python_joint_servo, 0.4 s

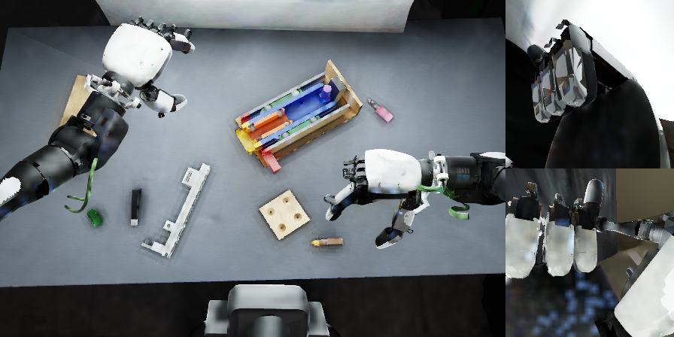R joints -62 -60 82 -51 81 4, 278 -161 120, -81 50 -31, -48 -87 -14, 76, tips 36 123 71, 38 22 81, 25 72 4, 39 72 -9, 55 69 -26. L joints 33 -57 70 -14 -36 64, 548 151 191, 12 -79 -61, 84 -25 49, 72, tips 24 -121 73, 30 -26 75, 17 -69 6, 32 -69 -7, 46 -70 -20. Camera 155 8 867, 29 2 -96, 0 -100 -2
right.servo_j([-1.088, -1.042, 1.437, -0.882, 1.408, 0.064])
right.gripper.move(0.076)
right.move_thumb(0.036, 0.123, 0.071)
right.move_index(0.038, 0.022, 0.081)
right.move_middle(0.025, 0.072, 0.004)
right.move_ring(0.039, 0.072, -0.009)
right.move_little(0.055, 0.069, -0.026)
left.servo_j([0.583, -0.999, 1.213, -0.242, -0.636, 1.122])
left.gripper.move(0.072)
left.move_thumb(0.024, -0.121, 0.073)
left.move_index(0.030, -0.026, 0.075)
left.move_middle(0.017, -0.069, 0.006)
left.move_ring(0.032, -0.069, -0.007)
left.move_little(0.046, -0.070, -0.020)

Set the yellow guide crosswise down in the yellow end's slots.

right.servo_j([-1.003, -1.075, 1.507, -1.093, 1.431, -0.090])
right.gripper.move(0.089)
right.move_thumb(0.035, 0.125, 0.071)
right.move_index(0.037, 0.020, 0.081)
left.gripper.move(0.073)
left.move_index(0.030, -0.027, 0.075)
